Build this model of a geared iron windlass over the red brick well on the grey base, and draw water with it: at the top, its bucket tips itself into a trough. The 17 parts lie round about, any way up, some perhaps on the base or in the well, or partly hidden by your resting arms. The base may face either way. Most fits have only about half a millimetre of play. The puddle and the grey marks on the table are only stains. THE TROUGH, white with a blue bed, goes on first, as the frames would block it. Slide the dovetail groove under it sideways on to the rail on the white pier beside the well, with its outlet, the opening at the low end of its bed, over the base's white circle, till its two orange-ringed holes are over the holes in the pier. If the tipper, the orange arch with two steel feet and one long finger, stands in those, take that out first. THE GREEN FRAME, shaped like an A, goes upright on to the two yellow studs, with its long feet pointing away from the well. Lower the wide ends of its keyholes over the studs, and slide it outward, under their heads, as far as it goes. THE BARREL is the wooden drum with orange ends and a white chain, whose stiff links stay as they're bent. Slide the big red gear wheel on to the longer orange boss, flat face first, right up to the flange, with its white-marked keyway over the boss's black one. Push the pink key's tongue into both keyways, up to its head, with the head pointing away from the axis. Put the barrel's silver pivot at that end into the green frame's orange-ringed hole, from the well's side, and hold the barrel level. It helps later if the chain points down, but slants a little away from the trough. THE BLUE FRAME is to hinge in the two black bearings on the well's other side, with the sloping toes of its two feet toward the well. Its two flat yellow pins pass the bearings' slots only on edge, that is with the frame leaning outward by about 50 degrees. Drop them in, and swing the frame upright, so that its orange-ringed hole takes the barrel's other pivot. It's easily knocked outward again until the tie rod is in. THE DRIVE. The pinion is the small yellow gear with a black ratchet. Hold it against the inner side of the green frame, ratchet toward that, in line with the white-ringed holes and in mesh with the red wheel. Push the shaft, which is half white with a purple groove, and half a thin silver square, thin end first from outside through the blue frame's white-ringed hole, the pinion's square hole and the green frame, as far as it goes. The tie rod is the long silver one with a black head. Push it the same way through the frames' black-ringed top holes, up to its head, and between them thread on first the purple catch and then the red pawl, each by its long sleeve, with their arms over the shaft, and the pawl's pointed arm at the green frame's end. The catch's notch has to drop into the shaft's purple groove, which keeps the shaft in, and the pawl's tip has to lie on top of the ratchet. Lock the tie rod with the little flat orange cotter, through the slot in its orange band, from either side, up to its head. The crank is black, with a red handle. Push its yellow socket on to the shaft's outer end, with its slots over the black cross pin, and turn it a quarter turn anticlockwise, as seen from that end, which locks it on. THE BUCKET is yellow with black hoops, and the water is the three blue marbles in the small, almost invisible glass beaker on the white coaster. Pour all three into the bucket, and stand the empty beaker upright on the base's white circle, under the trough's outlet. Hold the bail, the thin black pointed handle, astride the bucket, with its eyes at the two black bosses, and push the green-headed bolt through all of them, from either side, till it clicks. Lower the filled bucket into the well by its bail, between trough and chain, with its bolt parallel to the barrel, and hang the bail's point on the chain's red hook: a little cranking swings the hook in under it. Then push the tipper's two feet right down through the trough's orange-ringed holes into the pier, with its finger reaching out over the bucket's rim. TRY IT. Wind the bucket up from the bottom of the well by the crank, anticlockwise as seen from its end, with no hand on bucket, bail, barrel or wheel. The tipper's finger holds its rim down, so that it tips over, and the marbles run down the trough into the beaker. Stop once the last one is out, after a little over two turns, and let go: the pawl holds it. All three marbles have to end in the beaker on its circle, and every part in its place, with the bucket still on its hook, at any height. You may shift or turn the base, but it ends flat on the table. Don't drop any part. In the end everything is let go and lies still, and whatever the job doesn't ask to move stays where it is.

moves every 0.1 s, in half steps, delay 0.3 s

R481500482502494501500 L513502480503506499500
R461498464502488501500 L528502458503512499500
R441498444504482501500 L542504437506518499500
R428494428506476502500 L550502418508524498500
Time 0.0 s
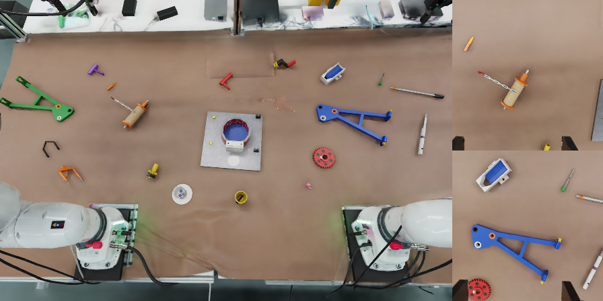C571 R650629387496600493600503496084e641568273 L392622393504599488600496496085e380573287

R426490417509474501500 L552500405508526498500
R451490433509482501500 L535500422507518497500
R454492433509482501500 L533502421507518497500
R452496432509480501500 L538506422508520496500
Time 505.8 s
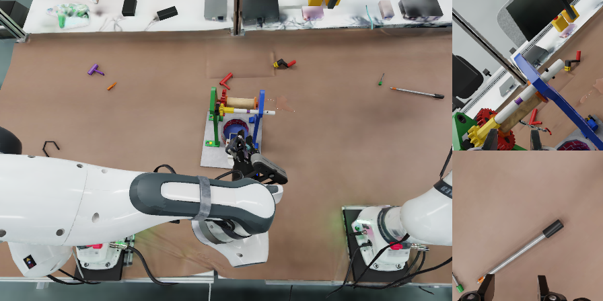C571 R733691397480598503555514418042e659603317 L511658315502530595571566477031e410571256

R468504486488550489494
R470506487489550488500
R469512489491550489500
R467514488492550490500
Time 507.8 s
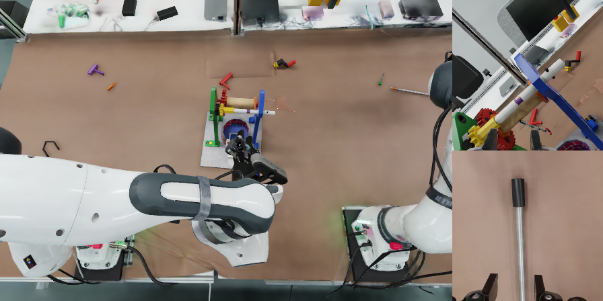C571 R719710397493600502472500404036e640603320 L511658315502530595571566477031e410571256

R503506502
R503504502
R502504501
R502504501
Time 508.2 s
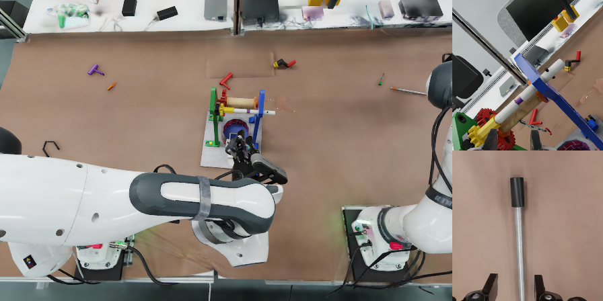C571 R719712397493600502472500404036e640604321 L511658315502530595571566477031e410571256

R502504501
hold
hold
hold
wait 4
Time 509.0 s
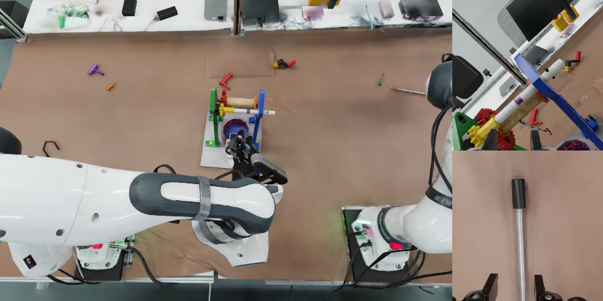C571 R720712397494600502472501404036e640604321 L511658315502530595571566477031e410571256

R502496497
R502496497
R502496497
R502498497
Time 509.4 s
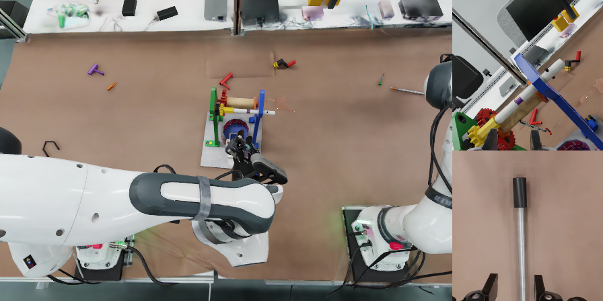C571 R719713398495600502473501404036e640604321 L511658315502530595571566477031e410571256

R502498497
R502498497
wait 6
R497486498499492502506
R498470496498484503506
R496466495496470507506
R493466496493460510500
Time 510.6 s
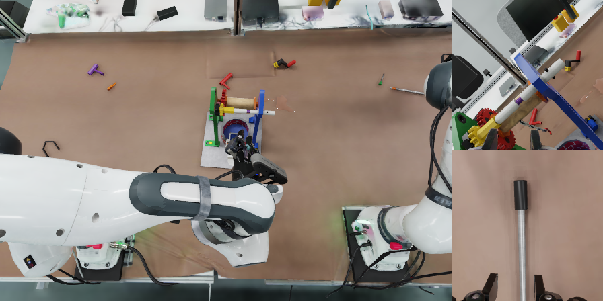C571 R720712398495600502474501403036e639604321 L511658315502530595571566477031e410571256

R492472497494452513500
R497478498496450514500
R498486499497448515500
R500490500496448517500
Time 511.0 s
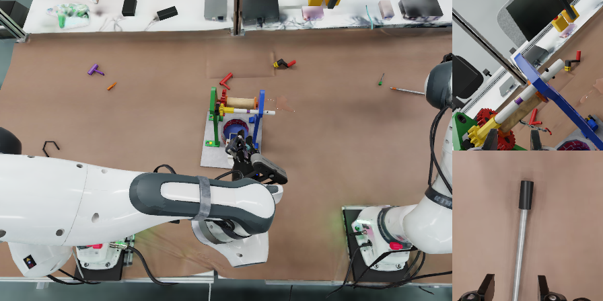C571 R719710397494600500489499401042e640604321 L511658315502530595571566477031e410571256

R499492502498446518500
R499492502498446518500
R502492501501448517500
R503494502502448516500
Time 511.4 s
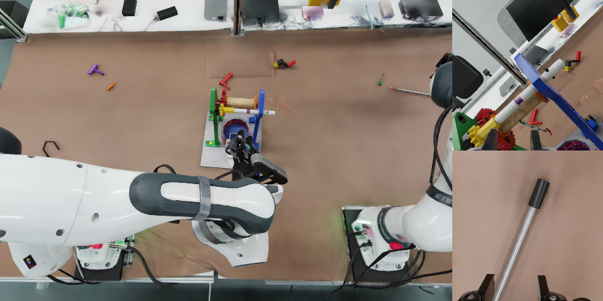C571 R719710396489599495516497401042e644605321 L511658315502530595571566477031e410571256

R503494502503448517500
R505496503503448517500
R506496502503448517500
R509496504503448517500
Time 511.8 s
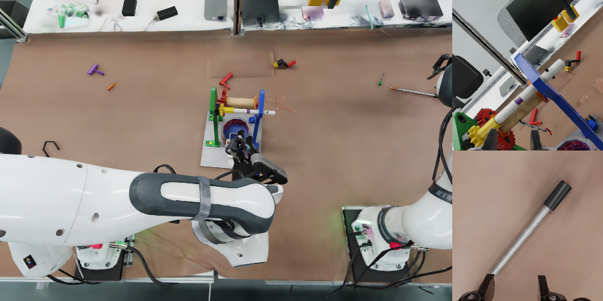C571 R718711395483598493542500409042e649606321 L511658315502530595571566477031e410571256

R512496503506448516500
R514496504506448516500
R514494504508448517500
R514492504509448516500
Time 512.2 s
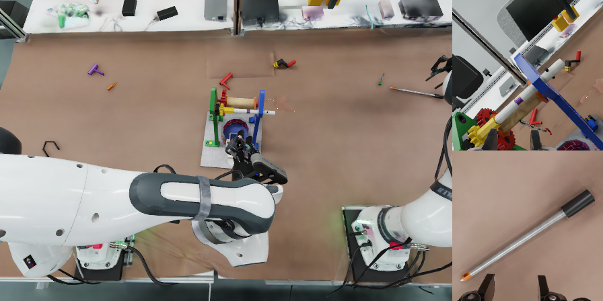C571 R718712395478597490565507424042e653607321 L511658315502530595571566477031e410571256

R516490506511448517500
R518488505512450518500
R518486505513450516500
R523486506513450516500
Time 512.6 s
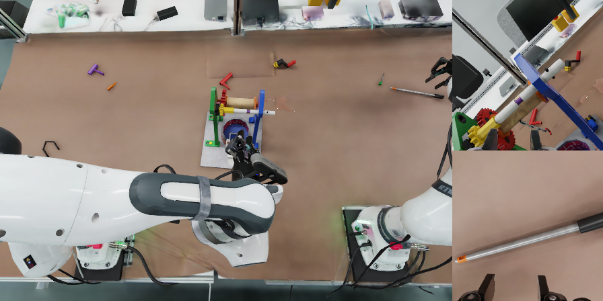C571 R718713395473596489582516444042e658609321 L511658315502530595571566477031e410571256

R523484506516450516500
R522482507516450516500
R524480507519450515500
R527478506519452515500
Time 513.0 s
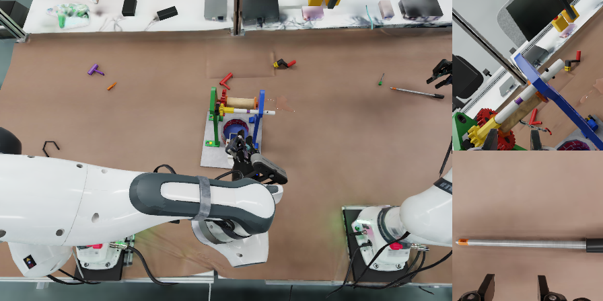C571 R719713395468594488591527469042e663611321 L511658315502530595571566477031e410571256

R530478506520452516500
R533476505522452514500
R535474505523452513500
R535472505523454513500
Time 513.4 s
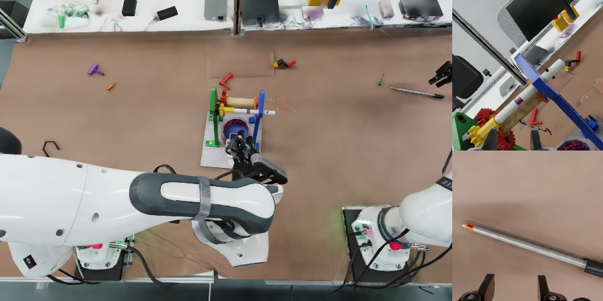C571 R721713395464593489593535492042e667613320 L511658315502530595571566477031e410571256

R537470503525454512500
R539468502525454512500
R544468503527454511500
R545466501528454512500
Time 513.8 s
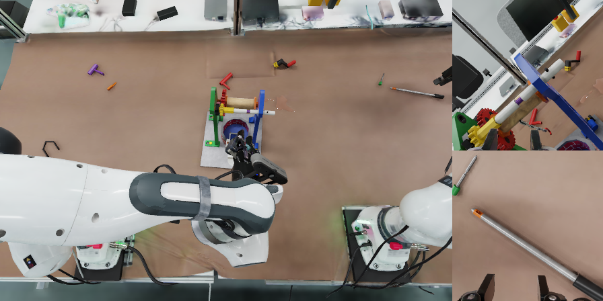C571 R724711395460591491588541523042e673615318 L511658315502530595571566477031e410571256

R548466501529456510500
R552466498530456508500
R553466497532456507500
R554464495532456507500
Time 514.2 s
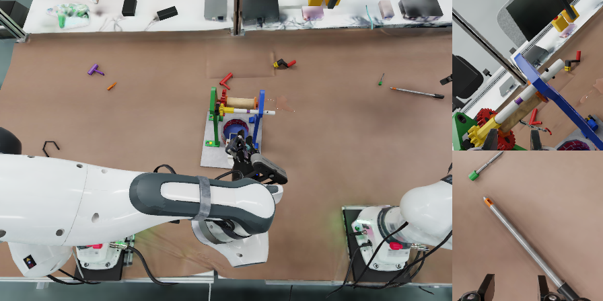C571 R728709395457590493579541546042e677617317 L511658315502530595571566477031e410571256

R557464495532458507500
R559464491534458506500
R564466490535458505500
R564468487537460503500
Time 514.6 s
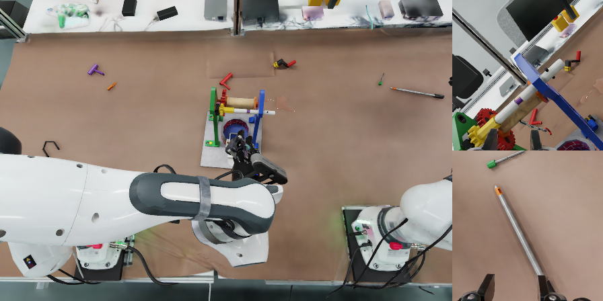C571 R734707395454589497564535569042e682620314 L511658315502530595571566477031e410571256

R565474486538460501500
R563478485538462501500
R558496486536466500500
R548508489532472500500
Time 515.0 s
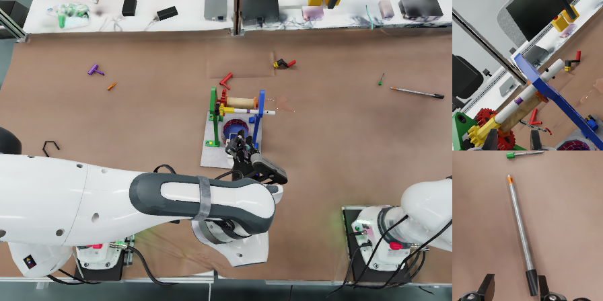C571 R742705392452588503543521588042e689623311 L511658315502530595571566477031e410571256

R539512495524480499500
R526514505517490499500
R514510512513496499500
R509504516510500499500
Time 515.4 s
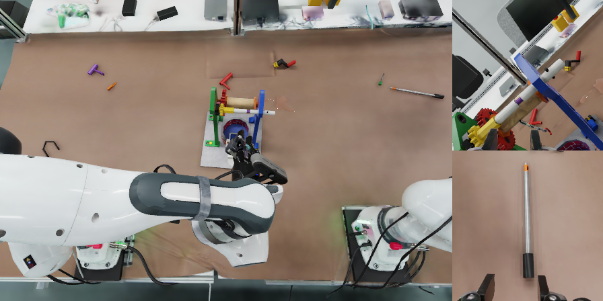C571 R748708389450586507526507596042e693625308 L511658315502530595571566477031e410571256

R506500513508502498500
R505496511507502500500
R503496509506502499500
R503496509506502499500
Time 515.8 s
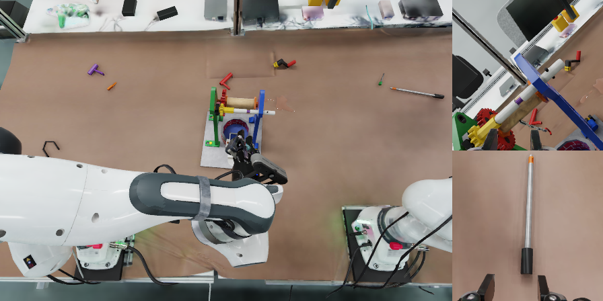C571 R749713389450586508521504598042e694627308 L511658315502530595571566477031e410571256

R503496509506504499500
R506492509506504499500
R506486509506504499500
R507480507506504499500
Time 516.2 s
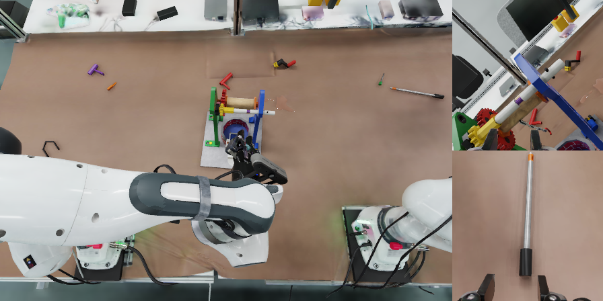C571 R748715389450586508521503598042e693627308 L511658315502530595571566477031e410571256

R509478508506502499500
R509476508506502499500
R509476508506502499500
R509476508506504499500
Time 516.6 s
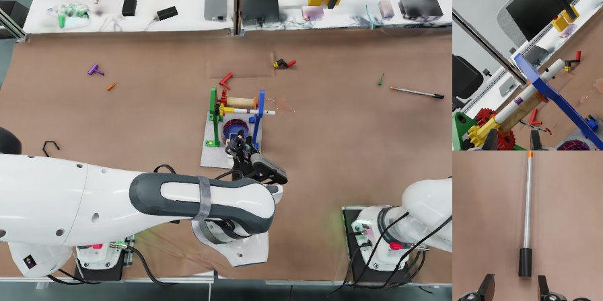C571 R748717389450586508521503598042e693627309 L511658315502530595571566477031e410571256

R509476508506504499500
R509476508506504499500
R507476507506504499500
R507476507506504499500
R504476505
R503474502
R503476502
R503476502
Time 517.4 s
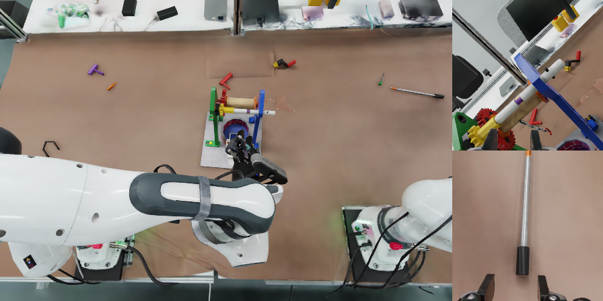C571 R748717390451587509521502598042e693627309 L511658315502530595571566477031e410571256

R503476502
R503476502
R503476502
R502478501
R501484498
R502492497
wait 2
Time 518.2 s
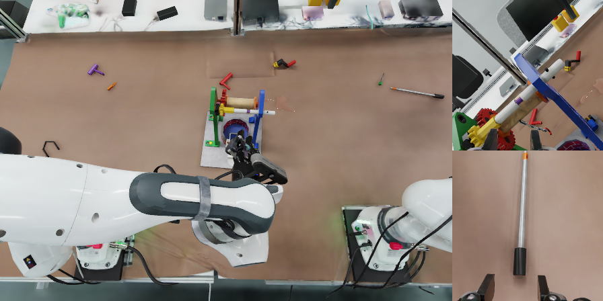C571 R749715390451587510522501598042e693626308 L511658315502530595571566477031e410571256

hold
hold
hold
hold
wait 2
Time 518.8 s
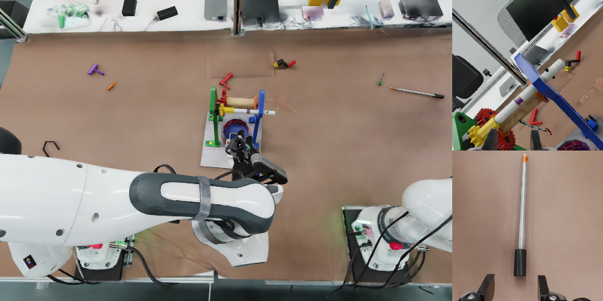C571 R749714390451586511522500597042e693625308 L511658315502530595571566477031e410571256

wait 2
R500480500496506499500
R499458502491512499500
R495444504482526498500
R489436505475534498500
R482440505469540499500
